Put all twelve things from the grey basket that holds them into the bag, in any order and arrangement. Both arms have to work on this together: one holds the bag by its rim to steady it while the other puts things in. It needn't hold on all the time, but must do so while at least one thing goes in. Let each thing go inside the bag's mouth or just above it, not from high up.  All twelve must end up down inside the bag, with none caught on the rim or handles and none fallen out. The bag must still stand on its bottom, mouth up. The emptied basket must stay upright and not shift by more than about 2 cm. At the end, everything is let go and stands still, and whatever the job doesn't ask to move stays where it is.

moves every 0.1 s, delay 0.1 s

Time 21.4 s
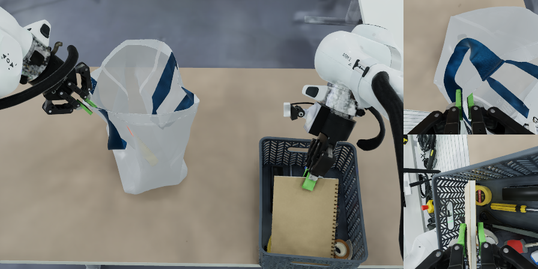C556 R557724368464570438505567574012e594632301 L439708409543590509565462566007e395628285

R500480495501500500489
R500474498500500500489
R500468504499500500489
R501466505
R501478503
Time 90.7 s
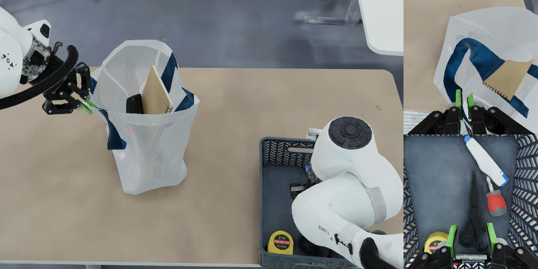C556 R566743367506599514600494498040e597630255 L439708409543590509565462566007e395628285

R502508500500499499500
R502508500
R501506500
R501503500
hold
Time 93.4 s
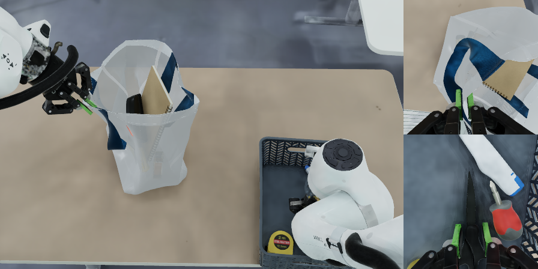C556 R569760367507599514600493497024e593628268 L439708409543590509565462566007e395628285

R500501500499500500479
R500501500499500500479
R498487500500500500479
R496474500
R493455500501499500490
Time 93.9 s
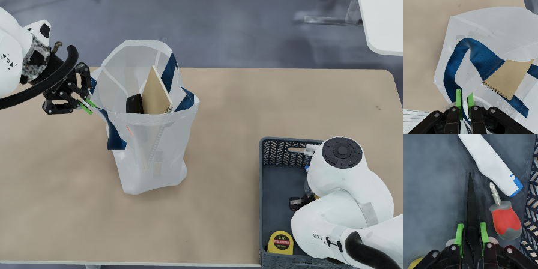C556 R569758367508599514600493497021e594628266 L439708409543590509565462566007e395628285

R491447500501498500490
R488446504501498501490
R485448505501498501490
R481450508501497501490
R478450509502497501490
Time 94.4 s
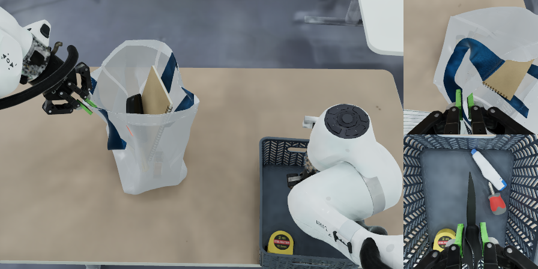C556 R563732370507598518600493500021e597631253 L439708409543590509565462566007e395628285

R475452511502497501490
R474454513503497501490
R471456515503497501490
R470458517503496501490
R467460518502496501490
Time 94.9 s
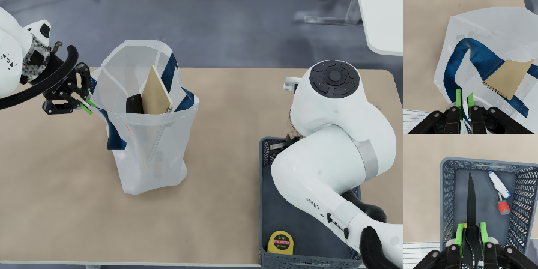C556 R549707377504597524600495506021e596631254 L439708409543590509565462566007e395628285

R467460520503496501490
R466463521503496501490
R465464521504496500490
R463466522503496500490
R461467523503496501490
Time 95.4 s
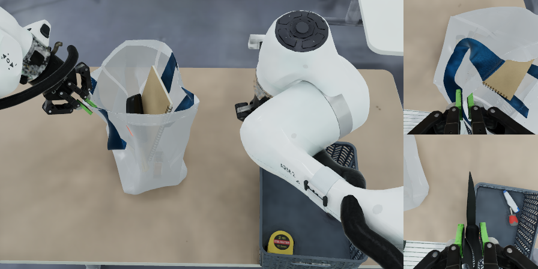C556 R531688387499595531599496514021e593629265 L439708409543590509565462566007e395628285

R466474521503497501490
R472480518503498501490
R474483514502498501490
R484488509
R483490510501498500490
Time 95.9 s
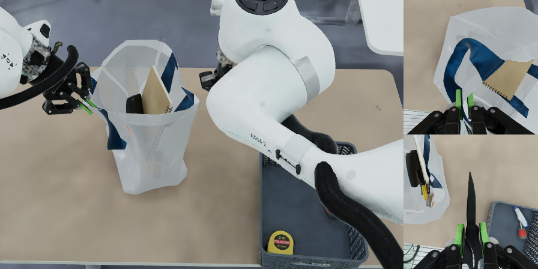C556 R515677397495593535598498520021e588628278 L439708409543590509565462566007e395628285

R477490513503498500490
R468486518503497501490
R481492512
R483493512501499500490
R477493513503498500490
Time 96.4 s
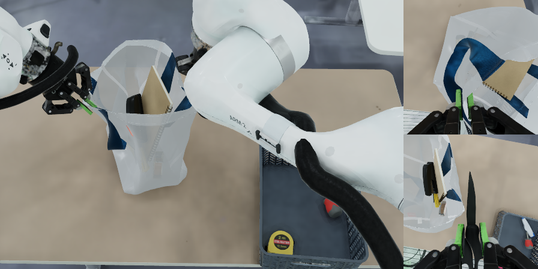C556 R504673403493592538597498523021e584630289 L439708409543590509565462566007e395628285

R466492518503497501490
R481496513
R482497512501499501490
R477498512502499501490
R466500519503498501490
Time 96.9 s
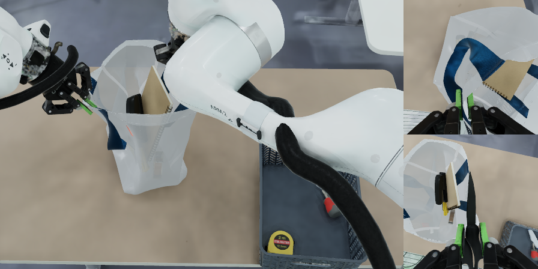C556 R492671410490591541596498527021e580633298 L439708409543590509565462566007e395628285

R480501514
R482503511501499501490
R479506511502498501490
R469513517502497501490
R481509513
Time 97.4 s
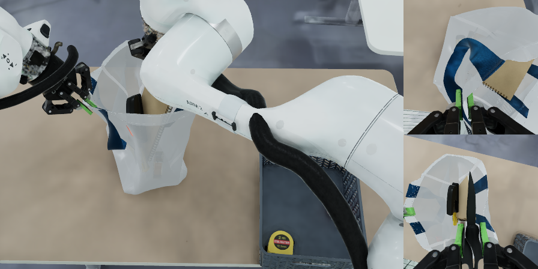C556 R479675417487589544595499531021e574639308 L439708409543590509565462566007e395628285

R488510509502499501490
R487516506
R480529510502498501490
R487519509
R495515505
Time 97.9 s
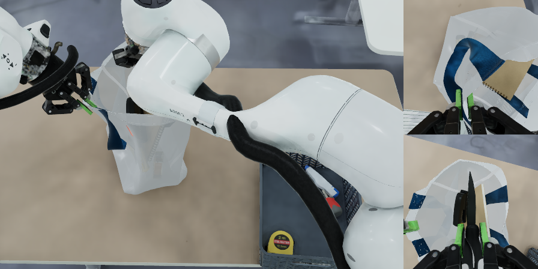C556 R470686422484588545594500533021e569644314 L439708409543590509565462566007e395628285

R497521501502499500490
R493532501
R495523504
R499513501
R500511499
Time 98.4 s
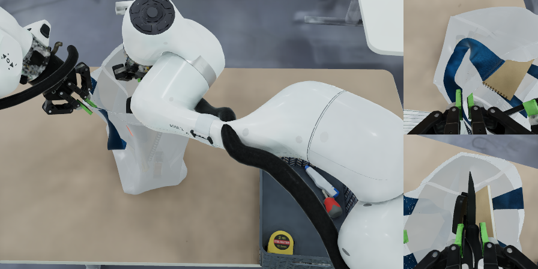C556 R468698424483587546594500535021e569645316 L439708409543590509565462566007e395628285

R499516499
R499512500
R499508500
R500506500
R500506500
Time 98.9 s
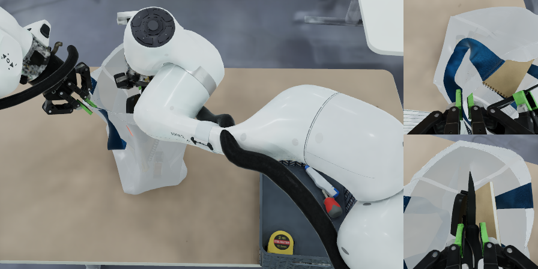C556 R468704424483587546594500535021e569645316 L439708409543590509565462566007e395628285

R499506500
R499506500501499501490
R499506501
R500503500
R501499500
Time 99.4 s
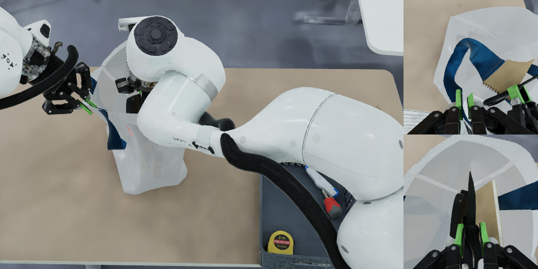C556 R468708424482587546594500535021e569645317 L439708409543590509565462566007e395628285

R500497500
R500497500
R500498499
R500498499
hold
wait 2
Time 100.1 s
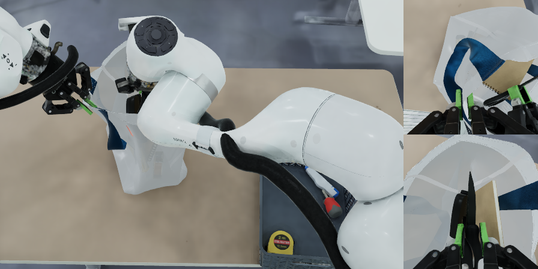C556 R468708424482587547593500535021e569645316 L439708409543590509565462566007e395628285

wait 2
R501499500500500500540
R500498500500500500540
R509483491500498500540
R518468482500495500540
R531462471499491500540
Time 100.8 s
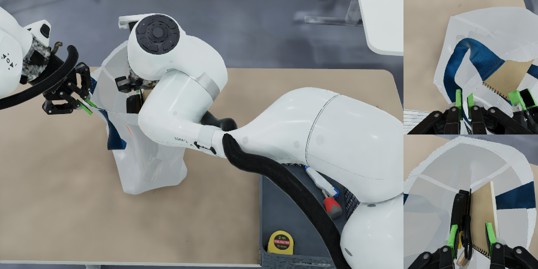C556 R470703422481586547593500537041e571643313 L439708409543590509565462566007e395628285

R536470467499488500533
R532486471499488501525
R527492475499489502517
R523495476499489501508
R516496485500493501500
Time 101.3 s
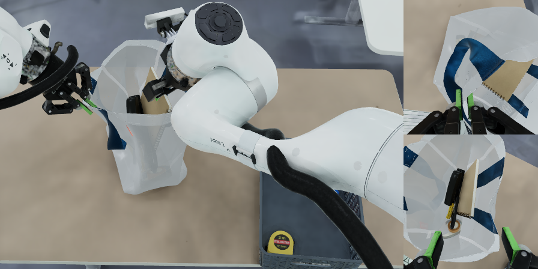C556 R486691408473587541584500555079e582631293 L439708409543590509565462565007e395628285

R517498484500493501500
R520502481499489501500
R528500477499488502500
R518498483500493501500
R515503483500492501500
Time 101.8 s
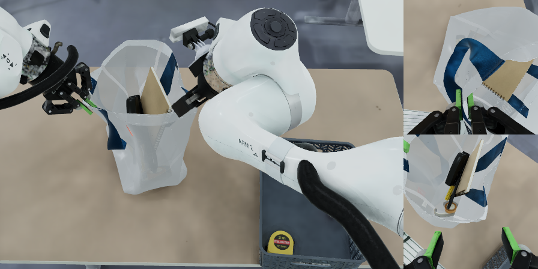C556 R498689399466587536574501568079e588628279 L439708409543590509565462565007e395628285

R519507482499488501500
R529506477499487501500
R527506475499487501500
R523509475499486501500
R524511480499487501500
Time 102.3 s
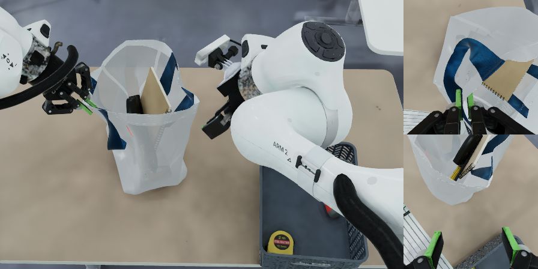C556 R509692388458587527558502582079e593628267 L439708409543590509565462565007e395628285

R523511480500487501500
R521513478500486501500
R521513480499488501500
R522514481499488501500
R521516480499486500500
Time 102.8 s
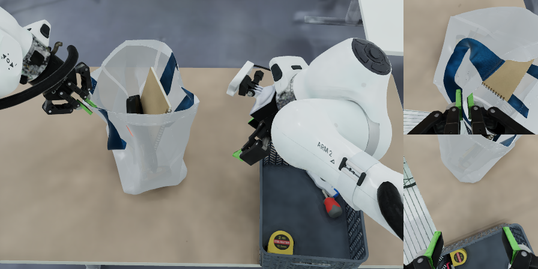C556 R522698378453587516537503593079e600629259 L439708409543590509565462566007e395628285

R519516482499487500500
R519516483500487501500
R519517482500486501500
R519518482499488501500
R518518484499488500500
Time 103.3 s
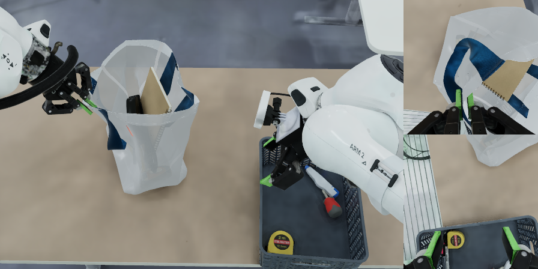C556 R533707369450587503513505599079e605630255 L439708409543590509565462566007e395628285

R517521483500487500500
R519523483500488500500
R517523484500489500500
R515524484499488500500
R515528484499487500500
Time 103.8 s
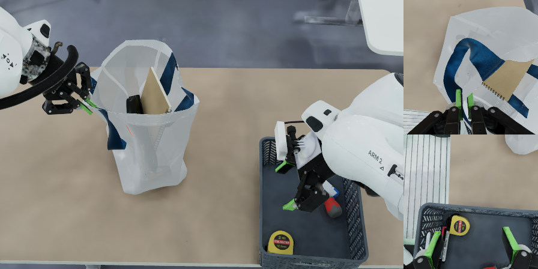C556 R542718360451586491491506599079e608631254 L439708409543590509565462566007e395628285

R510518491500492500500
R507519493500494499500
R506524491500492499500
R509533488499491500500
R506523495500494500500
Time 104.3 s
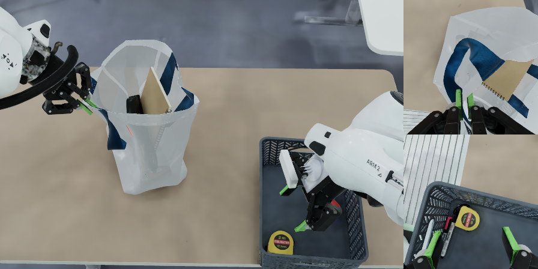C556 R547731353453586481474507596079e609631256 L439708409543590509565462566007e395628285

R501517497501496500500
R499516497501497500500
R500519497500498500500
R499515499500498500500
R498510500
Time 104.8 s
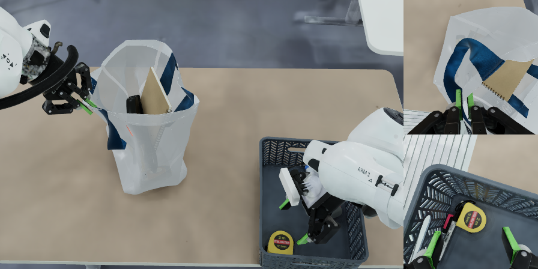C556 R549740350455586478468507594079e608630260 L439708409543590509565462566007e395628285

R499509499500498500500
R500509499
R500508500
R499508500501499500500
R499508500
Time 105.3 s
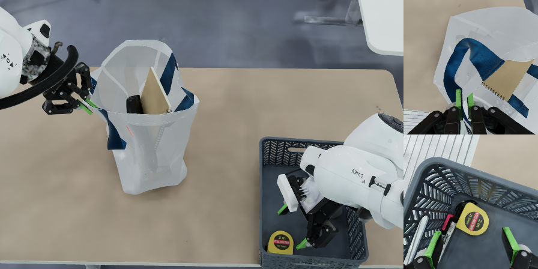C556 R549744349455586477466507594079e607629263 L439708409543590509565462566007e395628285

R499505501
R499503502
hold
hold
hold
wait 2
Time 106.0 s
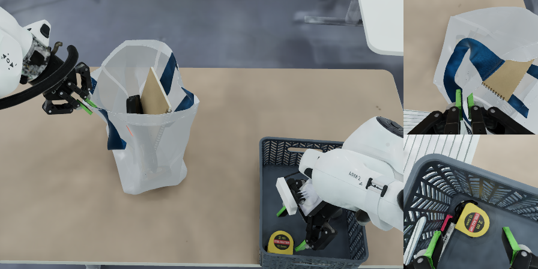C556 R548746349455587477465507593079e607629264 L439708409543590509565462566007e395628285

hold
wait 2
R500511499
R500520499
R500524499500501500500
R500511500
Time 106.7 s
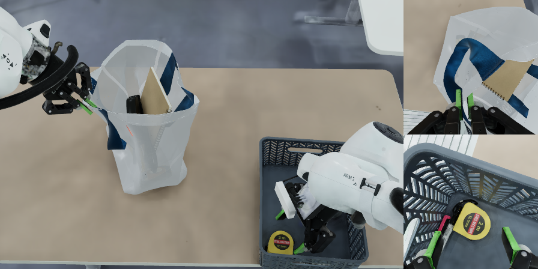C556 R548752349456587477465507594079e606629267 L439708409543590509565462566007e395628285

R500506500
R500507499
R500511499
R500510499
R500507499
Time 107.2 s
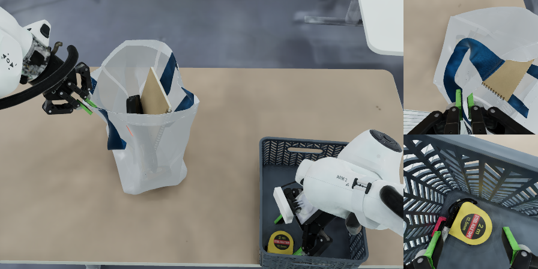C556 R548756349455587477466507594079e604628271 L439708409543590509565462566007e395628285

R501507499
R501508500
R500507500
R500504499
R500500499
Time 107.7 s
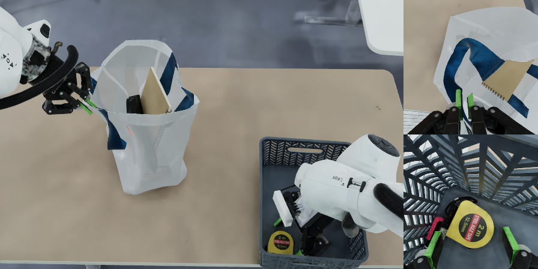C556 R548760349455587477466507594079e603628273 L439708409543590509565462566007e395628285

hold
hold
R500499500500501500460
R500500500500501500460
R500500499500500500460
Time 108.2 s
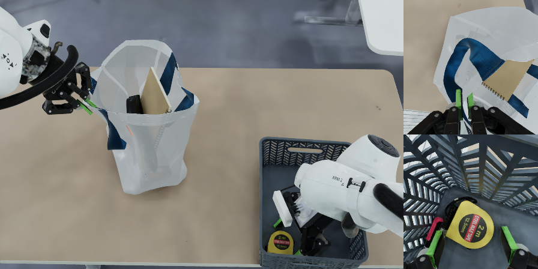C556 R548760349455586478466507594072e603628273 L439708409543590509565462566007e395628285

R500501499500500500460
R501501497499500500460
R501500499499500500460
R501500499500500500460
hold
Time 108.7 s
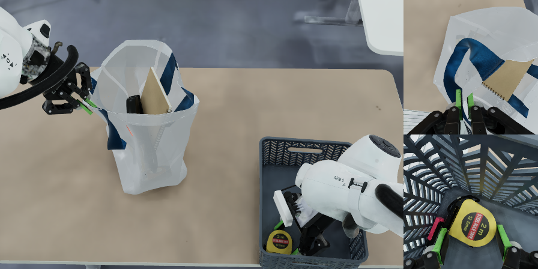C556 R548760348455586478467507594065e603628272 L439708409543590509565462566007e395628285

hold
R501486502
R501473503
R501454505500501500490
R502448505
R501446507500502499490
R500447508500503499490
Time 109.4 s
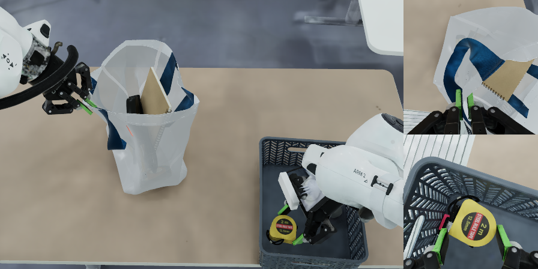C556 R548741351454586480468505595065e608630262 L439708409543590509565462566007e395628285

R498447509501503499490
R497447510500503500490
R494448513501504500490
R492449515501504500490
R487451518502505499490
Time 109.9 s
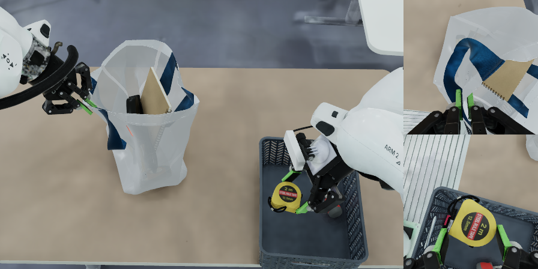C556 R546713358452586485474503597065e611631255 L439708409543590509565462566007e395628285

R484452520502506500490
R476460526503508500490
R471466528503510500490
R470477528503509500490
R472485524503508500490
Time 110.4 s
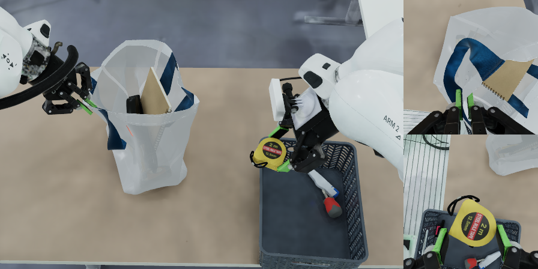C556 R535692370450587497488497599065e608630258 L439708409543590509565462566007e395628285

R475491524503508500490
R484494515502505500490
R483494514501505500490
R480494519502507500490
R470492525504507500490
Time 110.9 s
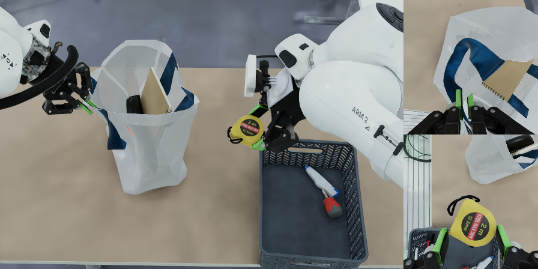C556 R524687379450586506500492600065e603629264 L439708409543590509565462566007e395628285

R481497516502504499490
R485496516501505499490
R481494519502506499490
R471494525503507499490
R481499517502505499490
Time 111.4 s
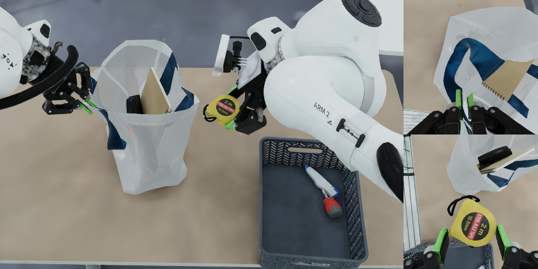C556 R512684389451586516510488599065e598628271 L439708409543590509565462566007e395628285

R485498516502504500490
R481496519502506500490
R471497526503507499490
R481500518502504498490
R484499516501504499490
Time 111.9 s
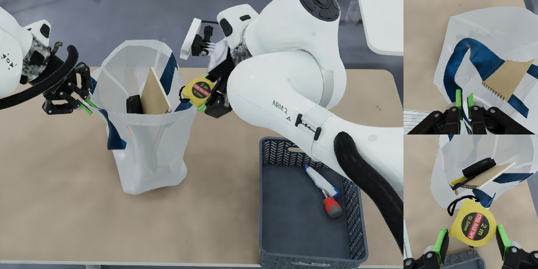C556 R501683399454585524519484597065e592628280 L439708409543590509565462566007e395628285

R481497518501505500490
R470499526503506499490
R480502518502504499490
R484501516502504499490
R482501518501505499490
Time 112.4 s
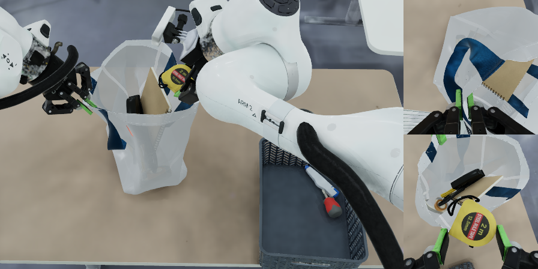C556 R491683407456585530526480594065e585630290 L439708409543590509565462566007e395628285

R471506525502506499490
R480506518501503499490
R485506516502503499490
R484508516502504499490
R474517523502505499490
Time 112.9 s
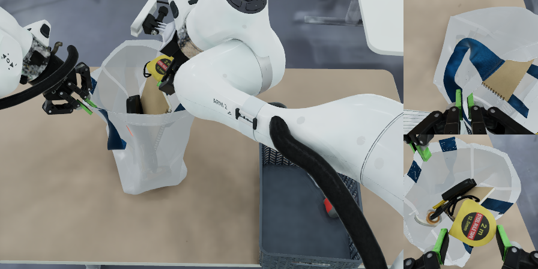C556 R481686416460585535533477592065e580633299 L439708409543590509565462566007e395628285

R482513517501503500490
R488511514501502500490
R488515513501503500490
R482525517501503499490
R486519515
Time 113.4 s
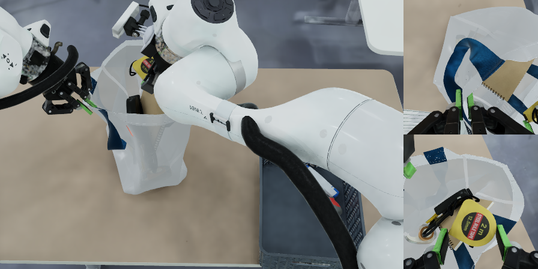C556 R472695424462584539537476590065e573639307 L439708409543590509565462566007e395628285

R493511509501502500490
R496509505
R494516505
R495514507
R497508506
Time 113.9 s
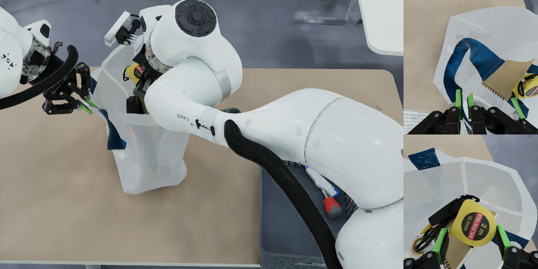C556 R468703428463584540539475589065e569643313 L439708409543590509565462566007e395628285

R497505504501501499490
R496506503
R497507504
R498506504
R498506504
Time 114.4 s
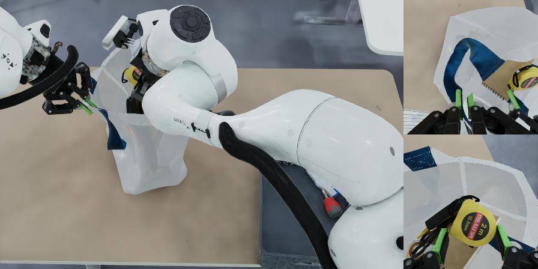C556 R466707429464584541539474588065e567645314 L439708409543590509565462566007e395628285

R497503502
R498501502
hold
hold
hold
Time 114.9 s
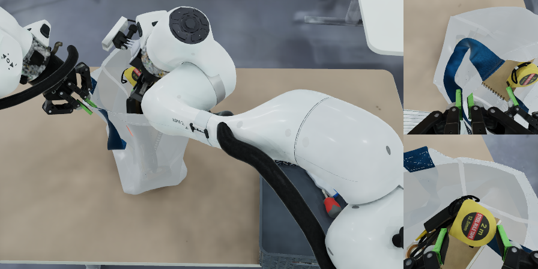C556 R466708430464584541539474588065e567645315 L439708409543590509565462566007e395628285

hold
hold
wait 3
R500499500500501500514
R500498500500501500509
R508481497500501500509
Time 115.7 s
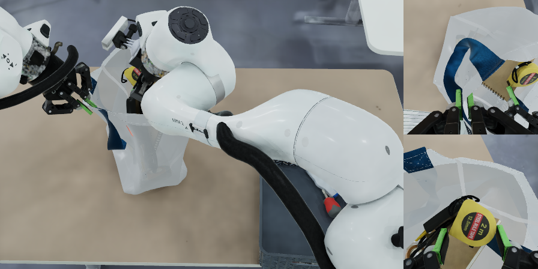C556 R466708430464584541540474588068e567645314 L439708409543590509565462566007e395628285

R515465494499502500500
R530460486498503499500
R537467481498504498500
R539484482499504499500
R535492484499504499500
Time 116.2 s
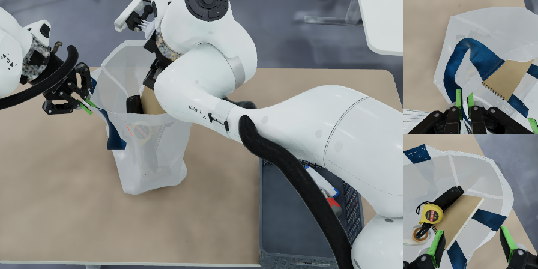C556 R478692426468585542544474586074e573638307 L439708409543590509565462566007e395628285

R532496485499503499500
R531497485499503500500
R534498483499503500500
R534501483499503499500
R533503485499503499500
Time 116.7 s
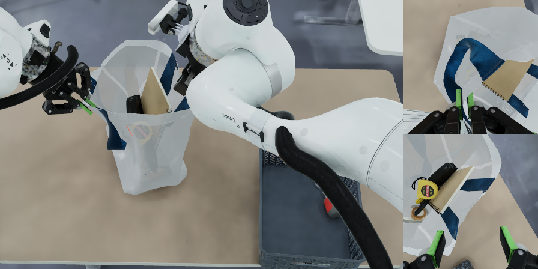C556 R495689419472586543549475583074e583632295 L439708409543590509565462566007e395628285

R532505485499504499500
R533506484499504499500
R532506484499504499500
R533509484499504499500
R533510485499504499500
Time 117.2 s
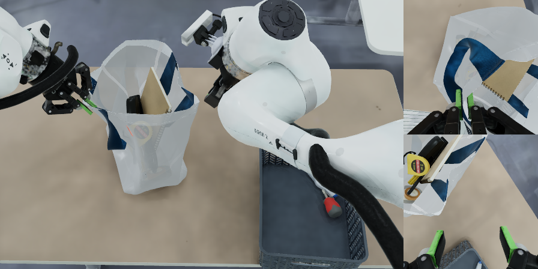C556 R512691412478588542554475580074e590629284 L439708409543590509565462566007e395628285

R532512485499504499500
R531513486499505499500
R530514486499505499500
R530515486499504499500
R530516486499504499500
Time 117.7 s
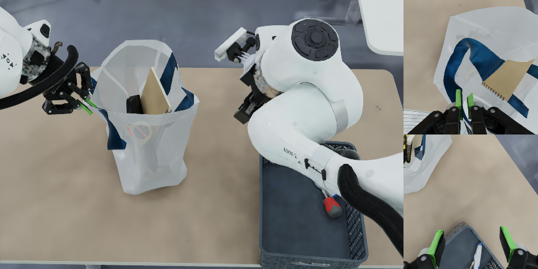C556 R529698405483589541560476576074e596628275 L439708409543590509565462566007e395628285

R530517487499505499500
R528519487499505499500
R528520486499505499500
R528520487499505499500
R527521488499505499500
